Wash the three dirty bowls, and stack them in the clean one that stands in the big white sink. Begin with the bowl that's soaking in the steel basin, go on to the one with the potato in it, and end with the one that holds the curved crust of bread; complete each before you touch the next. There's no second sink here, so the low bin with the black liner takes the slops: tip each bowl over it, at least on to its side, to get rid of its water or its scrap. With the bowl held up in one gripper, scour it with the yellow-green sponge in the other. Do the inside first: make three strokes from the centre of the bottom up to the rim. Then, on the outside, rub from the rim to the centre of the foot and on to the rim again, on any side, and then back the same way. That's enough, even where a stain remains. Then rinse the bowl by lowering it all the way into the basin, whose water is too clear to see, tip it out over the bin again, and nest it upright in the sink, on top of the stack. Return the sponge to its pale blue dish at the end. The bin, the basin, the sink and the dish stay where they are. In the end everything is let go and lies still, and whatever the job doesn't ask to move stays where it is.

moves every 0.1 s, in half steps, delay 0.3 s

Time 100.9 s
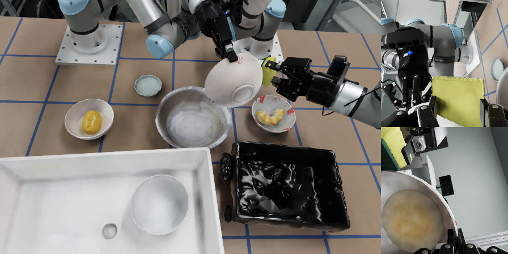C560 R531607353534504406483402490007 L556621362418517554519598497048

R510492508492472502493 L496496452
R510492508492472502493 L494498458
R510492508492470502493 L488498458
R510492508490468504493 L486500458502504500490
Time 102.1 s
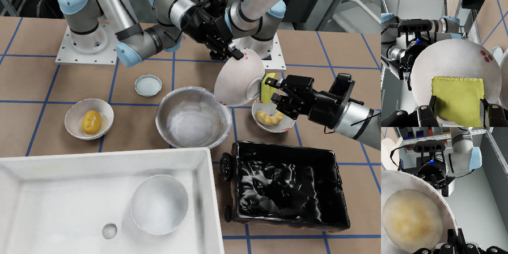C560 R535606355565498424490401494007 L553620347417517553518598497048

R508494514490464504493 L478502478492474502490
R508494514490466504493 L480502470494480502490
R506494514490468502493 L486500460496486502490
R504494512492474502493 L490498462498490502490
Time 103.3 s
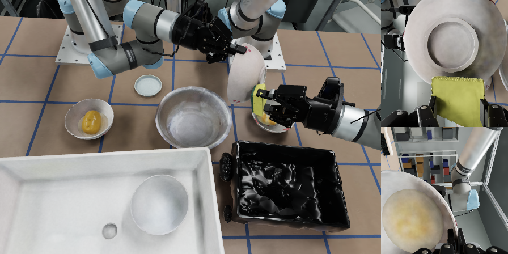C560 R538605360589494455494400501007 L546621338410517540517598496048

R502498508494476502493 L454512496506520498490
R502498508494478502493 L452514498506520498490
R502498508494478502493 L452514500506520498490
R502498508494478502493 L452514500506520498490
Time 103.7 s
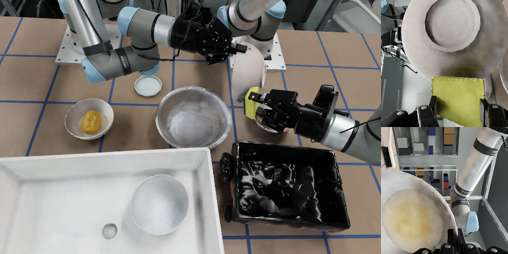C560 R539605361594494465495400504007 L541622337414517548518598497048

R502500506496484502493 L462510500504516498490
R502500506494482502493 L468510506504512498490
R502500508494480504493 L472510514502508498490
R502500502498490502493 L490504506502502500490
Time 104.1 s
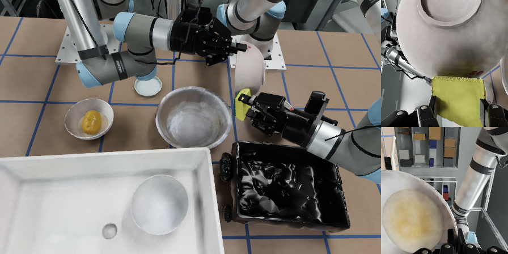C560 R539605362596494474495400506007 L535624336419517556518598498048

R500498498500502500493 L506500498500498500490
R500498494502508500493 L512496494
R498498492504514498493 L524492494498492502490
R498498494504516498493 L532490496496488502490
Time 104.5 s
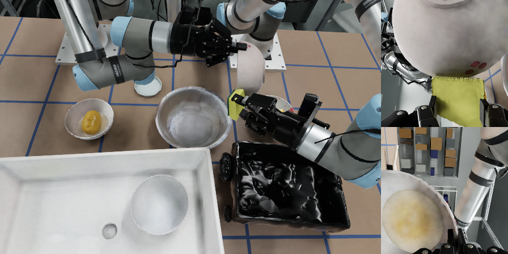C560 R539605363598495481496400507007 L532625337421516559519598498048

R498496494504518498493 L540488498496484502490
R498496494506520498493 L544488502494482502490
R498496494506520498493 L546488502494480502490
R496496492506522498493 L546488504494480502490
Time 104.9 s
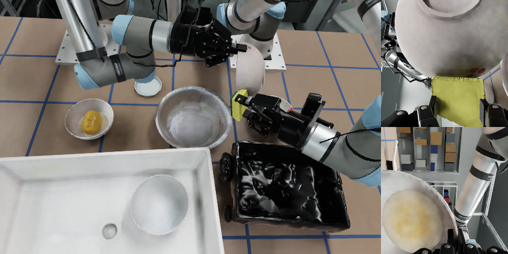C560 R539605362597495476496400506007 L535624336419516556519598498048

R498496494504516498493 L536490502496484502490
R496496494504520498493 L528492502498488502490
R496496492504522496493 L520494504498492500490
R496496492506524496493 L524494508498490500490
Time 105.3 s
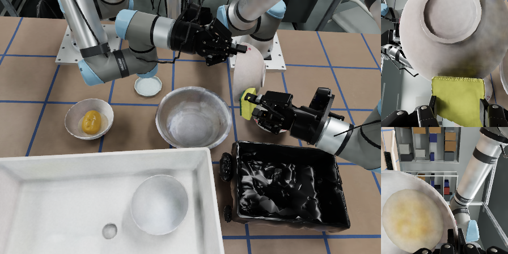C560 R539605361595495468496400504007 L540623337415517549518598497047

R496496492506526496493 L528492512496486502490
R494496492506526496493 L534492516494482502490
R494496492506526498493 L538492518494478502490
R494496494506522498493 L536492518494480502490
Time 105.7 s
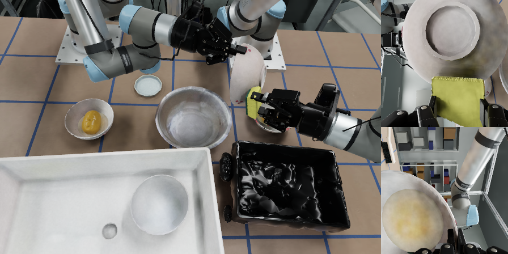C560 R538605360591494459495400502007 L543622337412517545518598497047

R494498494506524498493 L524496522498488500490
R494498492508526498493 L510500526500498500490
R494498490508530496493 L506502530502508500490
R492498490508534496493 L504502534504516498490
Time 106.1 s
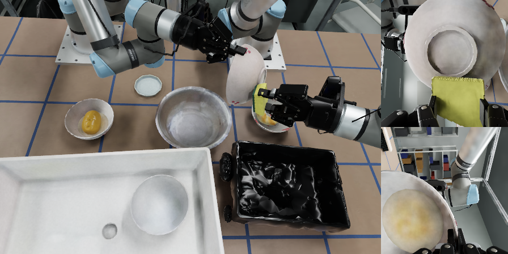C560 R538605359586495450494400500007 L547621339409517538517598496047

R490498490510536496493 L514498534506524498490
R490498490510538496493 L524496532508528498490
R490498490510536496493 L528494526508528498490
R488498490508536496493 L526496524508530498490
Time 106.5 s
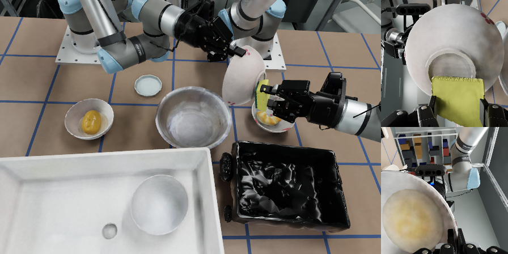C560 R537605357579495439493400498007 L549621342410517539517598496047

R488496490508536496493 L518498524508532496490
R488498490508534496493 L516500528506524498490
R490500490508534496493 L516500534504516498490
R490500492510534496493 L518500538502508500490
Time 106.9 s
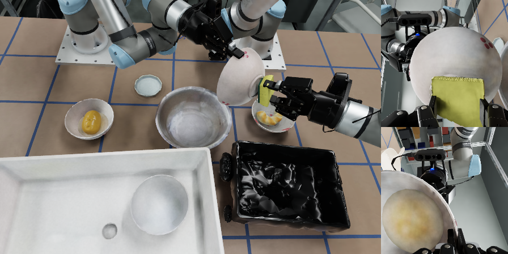C560 R535606356569497428491401495007 L552621346415517550518598497047

R492500494508526496493 L514500534
R492500494508526496493 L514500536
R492500494508528496493 L512500538
R490500494508528496493 L512500540500498500490
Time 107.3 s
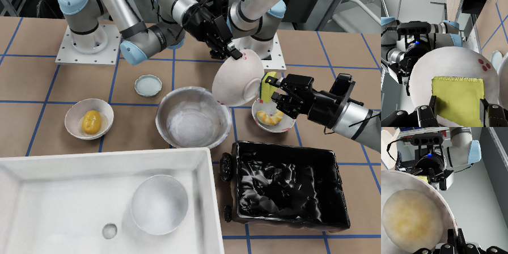C560 R534606355558499418488401493007 L554621349419517557518598498047

R492500496506526496493 L508502542
R492500496506524498493 L504502540500496500490
R494500496504520498493 L502504538
R494500498504518498493 L500504536498496500490
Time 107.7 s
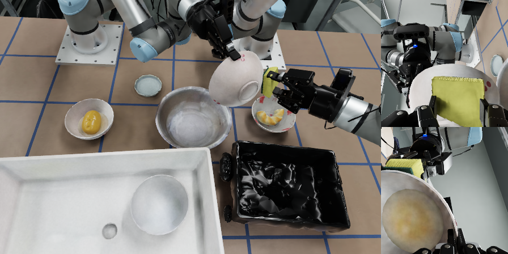C560 R533606354548501412486401491007 L555621354419516557518598498047

R496500498504516498493 L498504534
R496500498504514498493 L498504530498496500490
R498498498504512498493 L498504528
R498498498504512498493 L498502524
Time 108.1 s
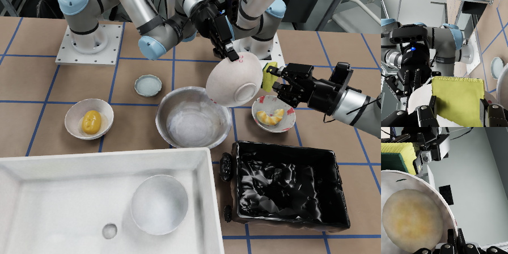C560 R532606353540502408484402491007 L556621358418516555518598498047

R498498498502510498493 L498502522500496500490
R498498498502510498493 L498502520
R500500500502506500493 L498502516
L502500512
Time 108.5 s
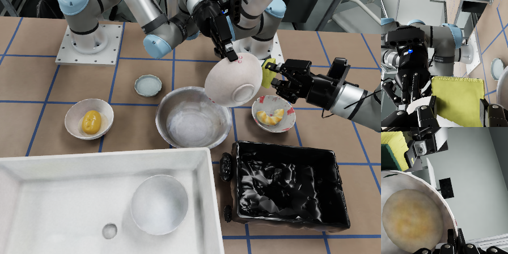C560 R531606353535504406483402490007 L555621362418517554518598497047

L504500508
L508498506
L508498506
L510498506
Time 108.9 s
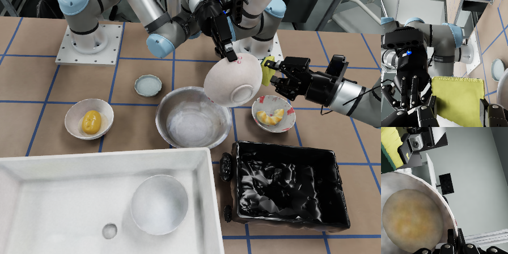C560 R531606353532504405483402490007 L555622364417517553518598498047

L508498506
L508498504
L508498504
L508498504
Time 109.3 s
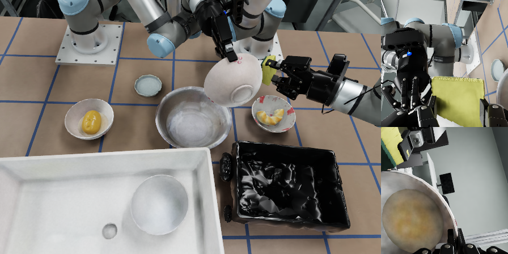C560 R531606353532505405483402489007 L556621364417517553518598498047

L508498504
L508498504
L508496506
L508496506
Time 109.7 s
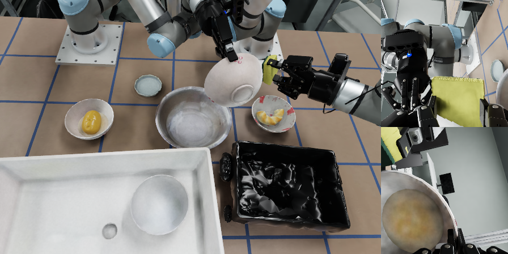C560 R531606353532505405483402489007 L557621364417517553518598498047

L508496506
L508498504
L506498504
L504498502
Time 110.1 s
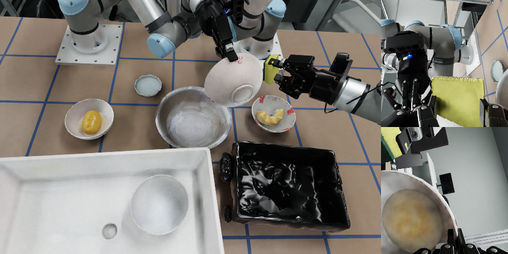C560 R531606353532505405483402489007 L558621365417517553519598498047

hold
hold
hold
L504502504496500500490
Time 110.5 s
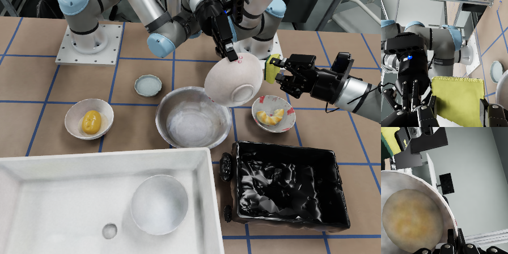C560 R531606353532504405482402490007 L559621365417517553518598498047

L514508506484504496490
L530518510468510490490
L552528511448516481490
L576538511430524471490
L602542505416530461490
L628540493404536451490
L652528479397542441490
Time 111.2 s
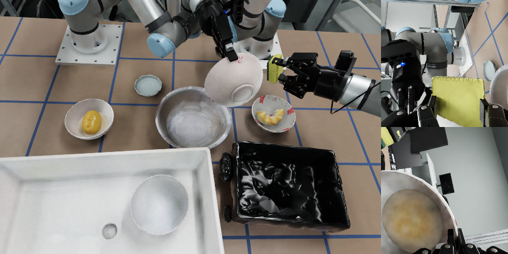C560 R531606353532504405482402490007 L562623366420526553522597486047

L674510466397544433490
L688486454399544425490
L696460448405542421490
L694434448413538419490
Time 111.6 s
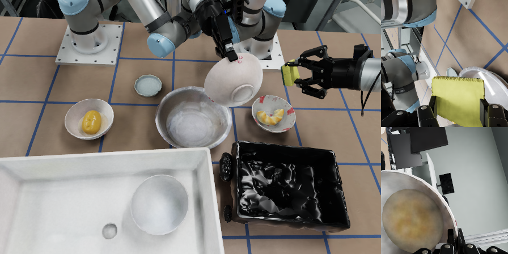C560 R531606353532504405482402490007 L576628366435560547533578447047

L682414452423534421490
L662404462435528427490
L634406473449520436490
L598424481464514452490
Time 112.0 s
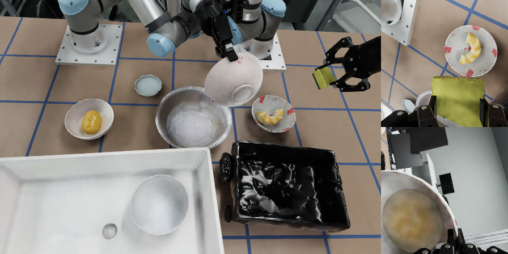C560 R531606353532504405483402490007 L599624360466591525540537416047

L564448489478508468490
L536470494488504482490
L518484498494502490490
L508494498
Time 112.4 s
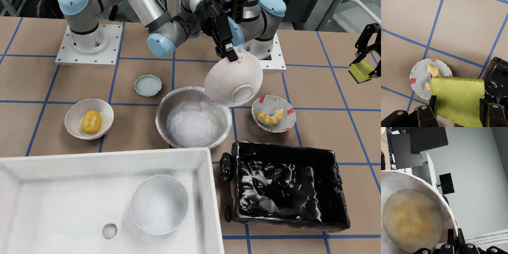C560 R531606353532505405483402490007 L616614357494600504537506407047

L504498500
hold
hold
hold
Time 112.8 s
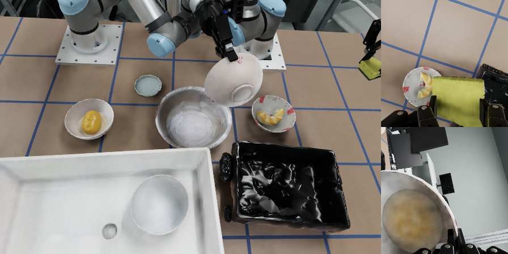C560 R531606353532505405483402490007 L619611356500600500536500407047

R500500498
R500506494504500498493
R502512486510500494493
R504524478516498490493
R506534470524498488493
R506546462532498484493
R504560456540500480493
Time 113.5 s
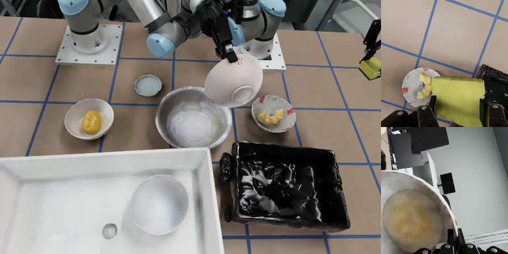C560 R531607352532506405482402488007 L619611356500600500536500407047

R500572452548502476493
R494584450556504471493
R488596450562508469493
R478608454570514465493
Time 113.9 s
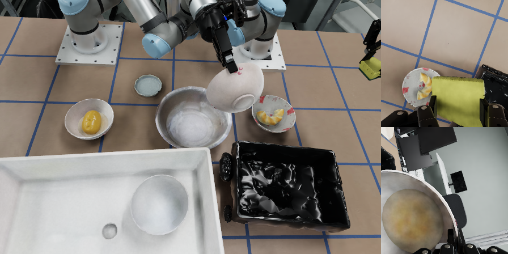C560 R532612348533515407476406476007 L619611356500600500536500407047

R470618460576520463493
R460626468582528461493
R450632478586534459493
R440634491590542459493
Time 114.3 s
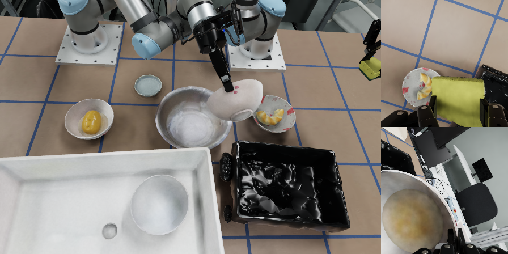C560 R531623342534534412464418455007 L619611356500600500536500407047

R430634503592548459493
R424632517594556459493
R418626531594562461493
R414618543592568463493
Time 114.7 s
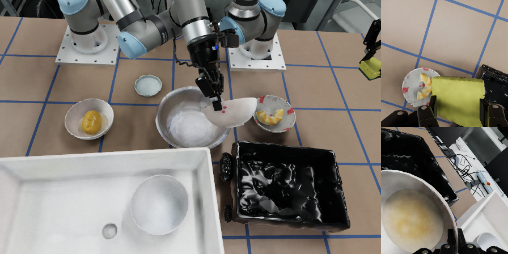C560 R525639339531558424445446436007 L619611356500600500536500407047

R415608555592574465493
R415596565588576469493
R417584573586578473493
R423572577580578477493
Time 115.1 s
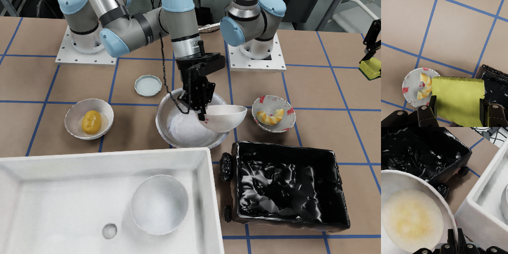C560 R516655341526579445423482438007 L619611356500600500536500407047

R429560579576576481493
R435550577570572485493
R443538575562566487493
R451530566556560491493
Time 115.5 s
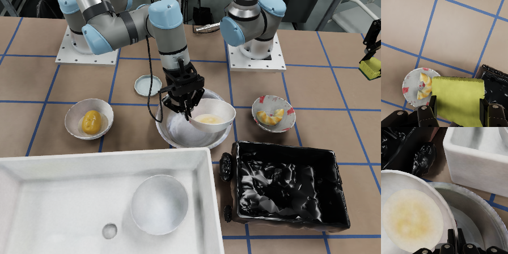C560 R506665349522592468407510465007 L619611356500600500536500407047

R461520558546550494493
R470514548538540496493
R478508536526530496493
R486506524516520498493
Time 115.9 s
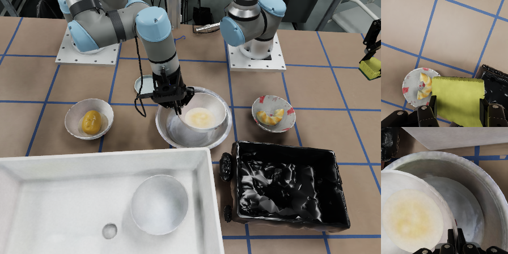C560 R498671358521597488402521496007 L619611356500600500536500407047

R492502514510512498493
R496502508506506500493
hold
hold
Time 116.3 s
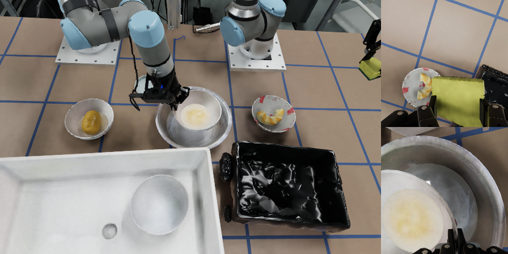C560 R495672362522598497403522512007 L619611356500600500536500407047

hold
hold
hold
hold
